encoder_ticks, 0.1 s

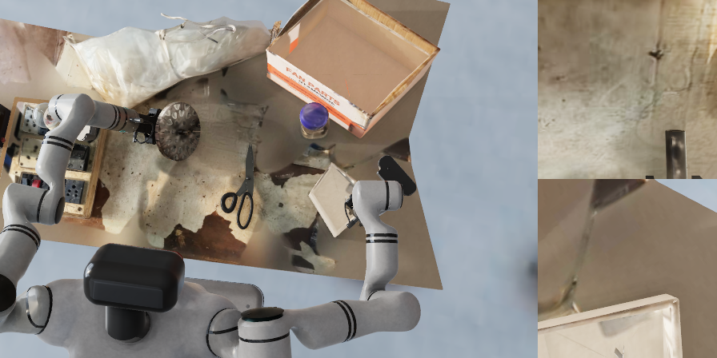R joints 17 78 -96 -80 -122 -92 228, 278 -411 44, 0 0 -100, -68 -74 0, 31. L joints -55 -116 64 39 144 75 -265, 447 86 24, 16 -45 -88, 98 -4 20, 37. Camera 79 -243 1462, 19 4 -98, 12 -99 -2
2239,2941,960,1141,656,1006,4638,31,1419,725,2775,2487,3687,2902,-966,37

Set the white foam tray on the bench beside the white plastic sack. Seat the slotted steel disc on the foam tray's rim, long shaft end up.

2244,2943,956,1152,655,1008,4630,0,1424,737,2835,2486,3639,2886,-985,0
